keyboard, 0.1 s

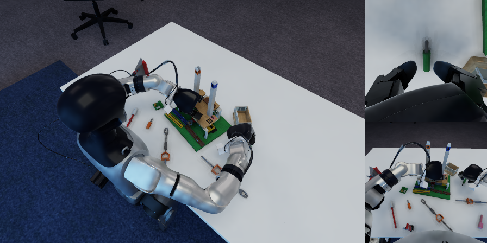R 224 753 436, 38 92 8, -19 -1 98, 26, tips -13 67 129, -13 100 126, -49 43 59. L 47 704 561, 41 85 32, 59 2 -81, 23, tips 7 66 126, 8 97 132, 46 40 57. Camera 794, 0 81 58, 100 0 0

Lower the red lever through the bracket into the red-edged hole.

R> z6 L> s1 z7
